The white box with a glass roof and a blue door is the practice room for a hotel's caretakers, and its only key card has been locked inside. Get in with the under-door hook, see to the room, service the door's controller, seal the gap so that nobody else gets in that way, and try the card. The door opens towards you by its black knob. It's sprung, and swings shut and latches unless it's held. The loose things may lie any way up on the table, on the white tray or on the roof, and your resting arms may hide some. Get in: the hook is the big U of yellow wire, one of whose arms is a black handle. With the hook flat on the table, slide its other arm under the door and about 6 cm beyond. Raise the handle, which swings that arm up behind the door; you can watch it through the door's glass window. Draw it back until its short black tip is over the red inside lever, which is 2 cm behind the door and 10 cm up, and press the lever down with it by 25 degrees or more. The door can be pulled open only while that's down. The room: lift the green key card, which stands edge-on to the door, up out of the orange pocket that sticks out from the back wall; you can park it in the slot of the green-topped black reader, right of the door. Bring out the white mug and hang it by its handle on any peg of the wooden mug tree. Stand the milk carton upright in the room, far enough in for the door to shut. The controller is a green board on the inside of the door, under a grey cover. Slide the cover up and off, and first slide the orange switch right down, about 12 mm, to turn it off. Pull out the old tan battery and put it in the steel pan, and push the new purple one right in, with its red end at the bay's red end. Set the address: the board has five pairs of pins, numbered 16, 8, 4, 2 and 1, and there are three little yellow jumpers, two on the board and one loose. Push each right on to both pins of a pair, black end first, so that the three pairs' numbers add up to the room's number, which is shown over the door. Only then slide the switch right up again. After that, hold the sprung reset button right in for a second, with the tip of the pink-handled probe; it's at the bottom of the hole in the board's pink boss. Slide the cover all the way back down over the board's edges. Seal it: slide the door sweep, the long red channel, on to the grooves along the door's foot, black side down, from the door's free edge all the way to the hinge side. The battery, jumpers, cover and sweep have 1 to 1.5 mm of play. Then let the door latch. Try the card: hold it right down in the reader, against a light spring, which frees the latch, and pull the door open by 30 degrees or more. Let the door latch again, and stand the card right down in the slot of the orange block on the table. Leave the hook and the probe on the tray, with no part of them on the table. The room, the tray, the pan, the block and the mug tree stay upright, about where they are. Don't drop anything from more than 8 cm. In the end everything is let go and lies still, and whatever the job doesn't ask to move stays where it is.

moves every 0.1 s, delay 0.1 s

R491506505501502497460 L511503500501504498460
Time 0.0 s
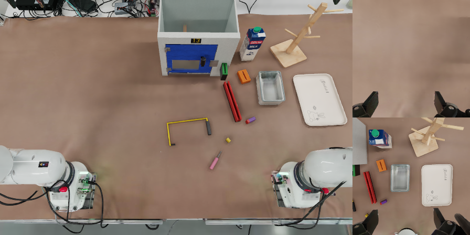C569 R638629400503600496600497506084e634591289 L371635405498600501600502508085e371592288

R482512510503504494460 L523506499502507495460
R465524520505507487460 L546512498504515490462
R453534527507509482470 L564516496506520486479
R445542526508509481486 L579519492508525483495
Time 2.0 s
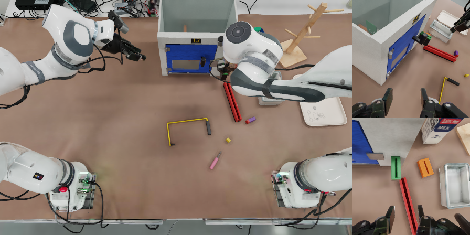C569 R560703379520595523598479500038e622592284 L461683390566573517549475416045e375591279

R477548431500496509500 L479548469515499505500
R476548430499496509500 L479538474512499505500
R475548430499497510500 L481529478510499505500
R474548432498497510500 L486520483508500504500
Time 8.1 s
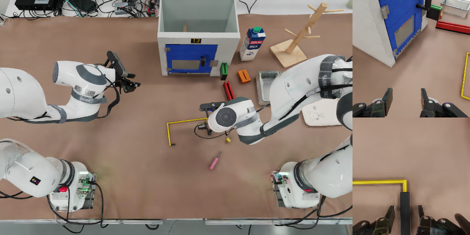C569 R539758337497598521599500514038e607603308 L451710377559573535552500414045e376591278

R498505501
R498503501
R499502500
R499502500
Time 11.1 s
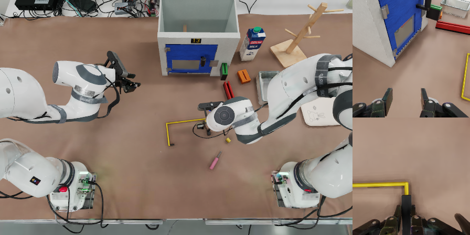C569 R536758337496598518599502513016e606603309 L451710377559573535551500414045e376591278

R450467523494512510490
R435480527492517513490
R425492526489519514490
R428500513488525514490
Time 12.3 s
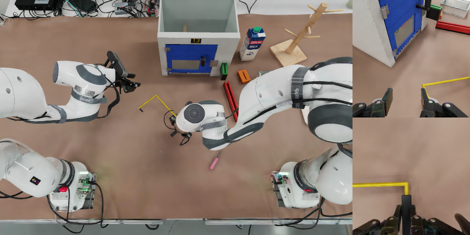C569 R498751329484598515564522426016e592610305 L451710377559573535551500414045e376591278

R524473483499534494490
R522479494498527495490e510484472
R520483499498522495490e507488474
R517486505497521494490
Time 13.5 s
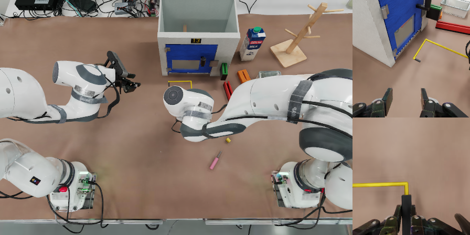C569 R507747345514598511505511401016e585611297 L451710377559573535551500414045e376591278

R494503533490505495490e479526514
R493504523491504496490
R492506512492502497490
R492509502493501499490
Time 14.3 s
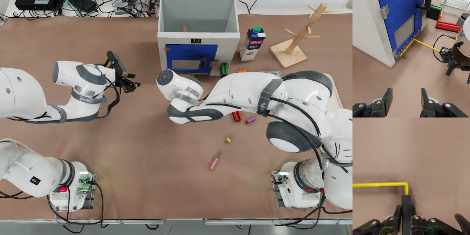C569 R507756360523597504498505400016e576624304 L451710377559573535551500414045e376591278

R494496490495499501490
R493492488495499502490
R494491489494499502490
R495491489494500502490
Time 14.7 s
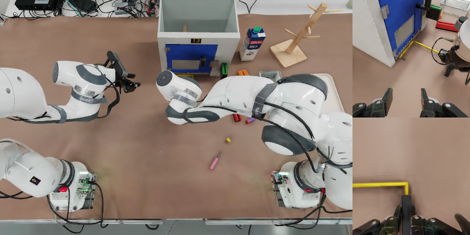C569 R507758361523597505499505400016e574626303 L451710377559573535551500414045e376591278

R496491490494500502490
R496491490494500502490
R496491489494500502490
R496491489494500502490
R496491489494500502490
R496491489494500502490
R496491489494499502490
R497491490495499501490
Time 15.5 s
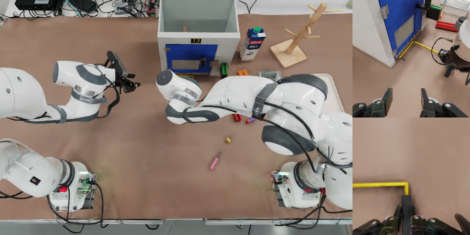C569 R506758360522597503498504400016e574626303 L451710377559573535551500414045e376591278

R499492493496500501490
R500493493497500501490
R501494494
R502494494
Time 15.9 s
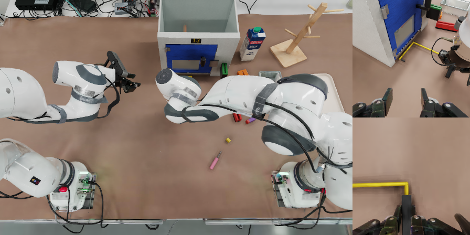C569 R505757360522598502499502400016e574626303 L451710377559573535551500414045e376591278

R502494494
R501494494
R501494494
R501494494
R501494494
R501494494
R502494494
R502494496
R503496497
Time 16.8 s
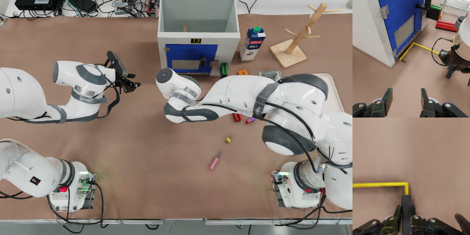C569 R505757359521598501499501400016e574625303 L451710377559573535551500414045e376591278

R503498497
R503499497
R503500497
R503500497
R503499497
R503499497
R503499497
R503499497
R503499497
R503500498
R503500498
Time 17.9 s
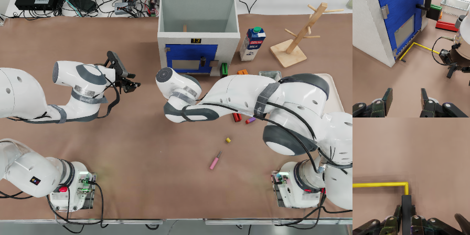C569 R505756358521598500499500400016e574625302 L451710377559573535551500414045e376591278

R502500498
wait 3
R500498499498500499490
R500496500496500497490
R499499504496500497490
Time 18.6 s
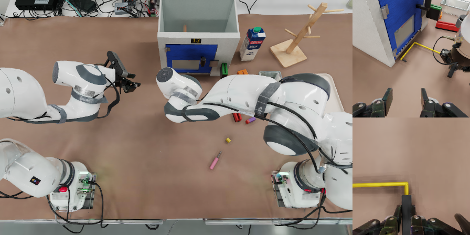C569 R507756357522597498499499400016e574625303 L451710377559573535551500414045e376591278

R497504510497500498490
R495510518
R495517523
R494518530e487528513
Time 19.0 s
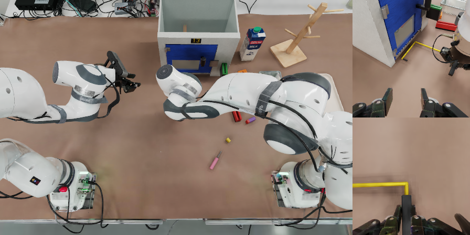C569 R508755359524597496499496400016e575625303 L451710377559573535551500414045e376591278

R493516536e486531515
R492513541
R491510544
R491509542
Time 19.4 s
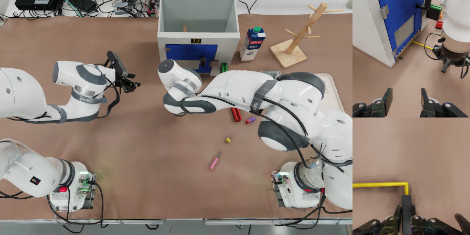C569 R509757366523597495499496400016e573629306 L451710377559573535551500414045e376591278

R491509540
R491509534
R492509529
R492509523
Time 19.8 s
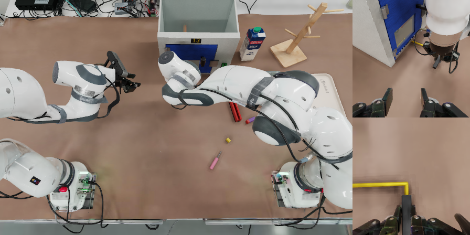C569 R508757375523597495499495400016e572633310 L451710377559573535551500414045e376591278

R492509519
R493509515
R494508512
R495508510
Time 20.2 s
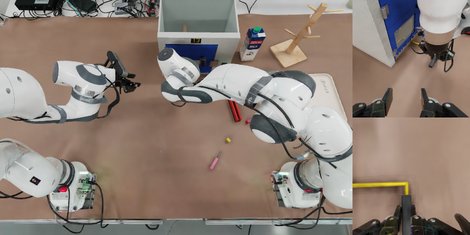C569 R508757379523597495499496400016e572636312 L451710377559573535551500414045e376591278

R495508509
R495508509
R495508509
R495508509
R496508509
R496508509
R496508508
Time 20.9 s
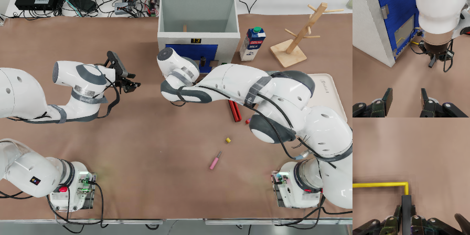C569 R508757379524597495499496400016e572636312 L451710377559573535551500414045e376591278

R496507507
R496506507
R496506506
R496506506
R496506506
R496506506
R496506506
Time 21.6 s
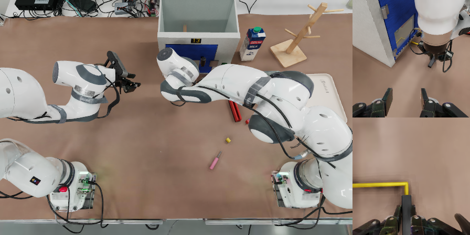C569 R507758380524597496499496400016e571637313 L451710377559573535551500414045e376591278

R496506506
R497505505
R498503503
hold
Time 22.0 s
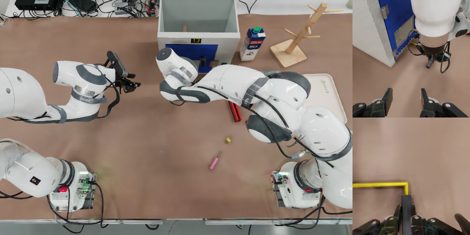C569 R507759381524597496499496400016e571639313 L451710377559573535551500414045e376591278

hold
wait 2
R501498499500500504490
R501497499500500509490
R502496499501500514490
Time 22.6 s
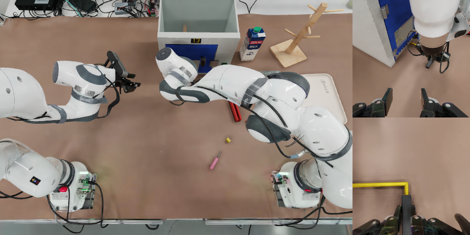C569 R506759382522597496498496400016e571639314 L451710377559573535551500414045e376591278

R505494497501500517490
R508492493502500519490
R510491489502500519490
R511490487502500520490
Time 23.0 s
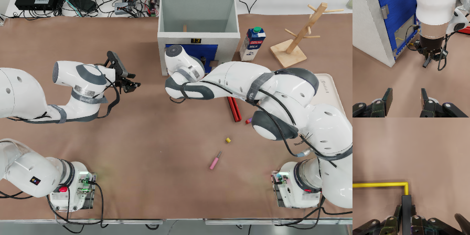C569 R505759384508600497498497400016e574634314 L451710377559573535551500414045e376591278

R511490486502500520490
R511490485502500520490
R512491485502500520490
R512491484502499519490
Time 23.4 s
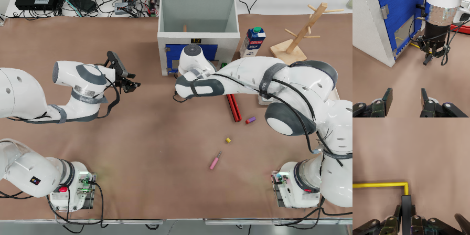C569 R505757384488599499498499400016e581625315 L451710377559573535551500414045e376591278

R512491484502499518490
R512492484501499516490
R512493483501499515490
R512493483501499513490
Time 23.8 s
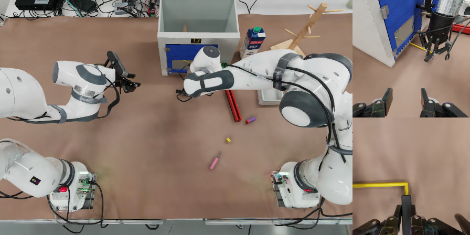C569 R506755384469595500498499400016e589620318 L451710377559573535551500414045e376591278

R512494483501499512490
R512494482501499511490
R512494482501499510490
R511495482501499509490
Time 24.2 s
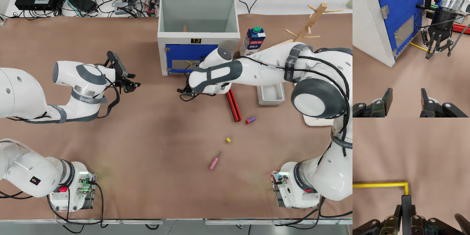C569 R507753384454589500498499400016e597619324 L451710377559573535551500414045e376591278

R511495482501499508490
R510495483501500508490
R509495485501500508490
R508496487502500507490
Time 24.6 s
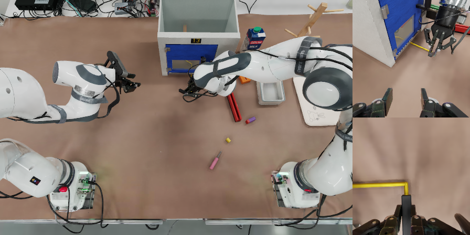C569 R509752382445583500498498400016e604619328 L451710377559573535551500414045e376591278

R508497489502499507490
R508497489502499507490
R508497489502499507490
R508497489502499507490
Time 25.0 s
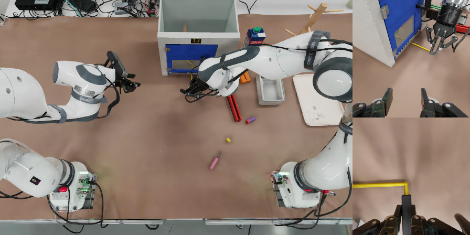C569 R510751382437578500498498400016e612621334 L451710377559573535551500414045e376591278

R508498489502499507490
R509498489502499508490
R509498488502499508490
R509498488502499508490
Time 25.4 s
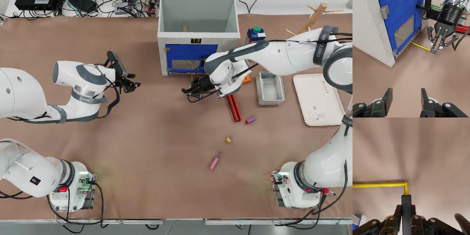C569 R511750382431572500498499400016e621625340 L451710377559573535551500414045e376591278

R508497488501499509490
R508497487501499509490
R508497487501499509490
R508497486501499509490
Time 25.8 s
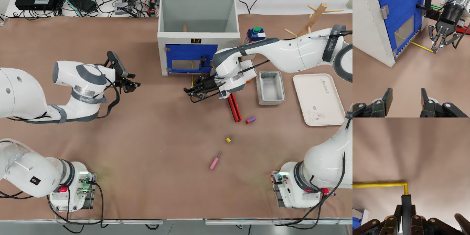C569 R512750382422563501498499400016e635635347 L451710377559573535551500414045e376591278

R509497485501499510490
R511497484501499510490
R514497484501499510490e550542506
R519497482501499507490e544528500
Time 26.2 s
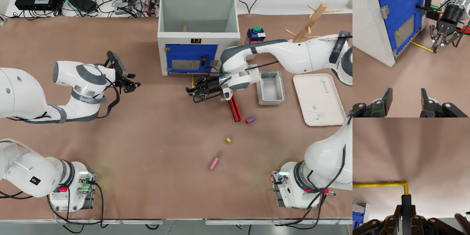C569 R514749382415552502497500400016e648646351 L451710377559573535551500414045e376591278

R525498480500499504490
R529499477500498500490
R533499475500497497490
R532500473501496494490
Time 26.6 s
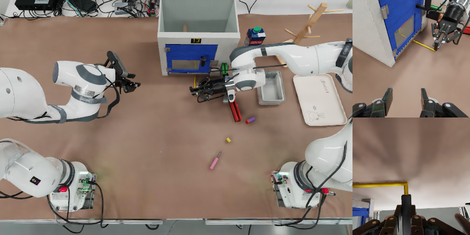C569 R518749383411546504495499400016e657653351 L451710377559573535551500414045e376591278

R531500473501496493490
R528500473501495493490
R526500473501495493490
R521500475501495493490e505474490
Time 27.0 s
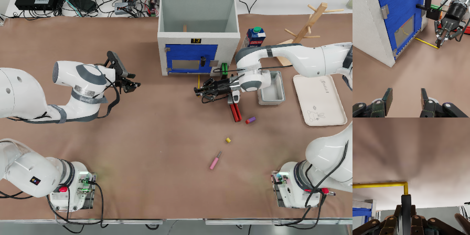C569 R524749382411546504495499400016e661652350 L451710377559573535551500414045e376591278

R517500476501495493490
R513500477501496494490
R512499478501496494490
R511499478501496494490e500481494
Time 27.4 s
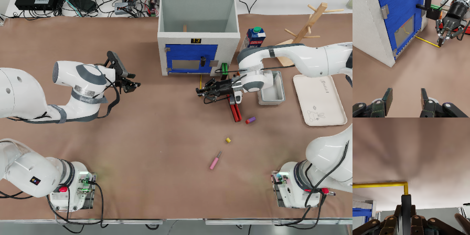C569 R526749381412547504495499400016e663650349 L451710377559573535551500414045e376591278

R511499478501496494490e500481494
R511499478501496494490
R511499478501496494490
R511499478501496494490
R510499479501496494490
R508499483501496495490
R504499488500497497490
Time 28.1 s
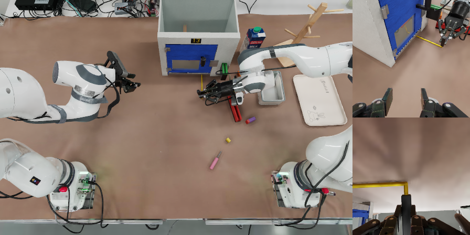C569 R528749378413549503497500400016e663648348 L451710377559573535551500414045e376591278

R501499493
R499498496
R498498497
R497498497e500501501
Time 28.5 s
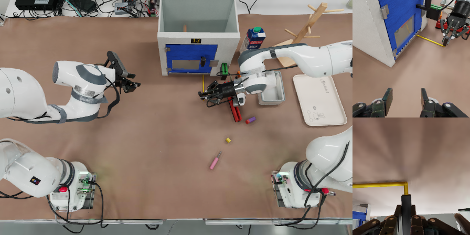C569 R529749376414552502497500400016e662645347 L451710377559573535551500414045e376591278

R497498497e500502501
R497498497
R497498497
R496498497
R496498497
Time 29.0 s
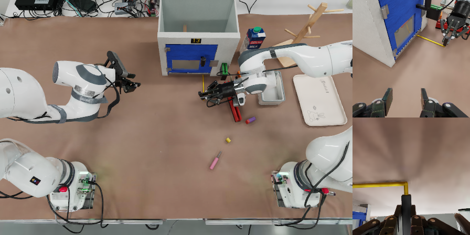C569 R529749376414552502497499400016e662645347 L451710377559573535551500414045e376591278

R497498498
R497498498
R497498498
R498499498500499498490
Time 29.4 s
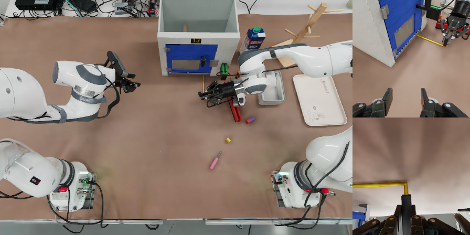C569 R529749376414552502498499400016e662645347 L451710377559573535551500414045e376591278

R498499497500499495490
R499500497500499492490
R499500497500499490490
R499501497500499489490
R500502496500498489490
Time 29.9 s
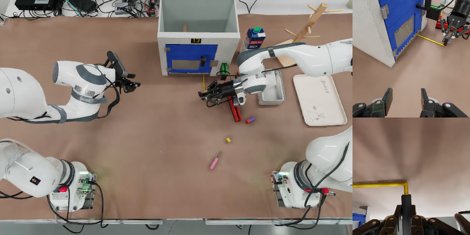C569 R530749376417555502497499400016e660641346 L451710377559573535551500414045e376591278

R500503496501498489490
R501503497501498490490
R500503497500498490490
R500503497500498491490
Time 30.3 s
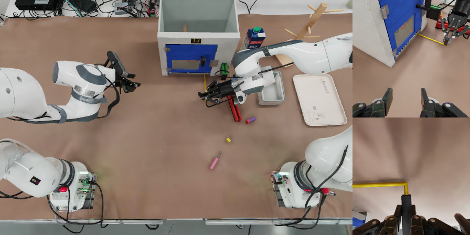C569 R530749376422563501497499400016e652633344 L451710377559573535551500414045e376591278

R500502497500498491490
R499501496500498491490
R499501496500498492490
R499501496500498492490
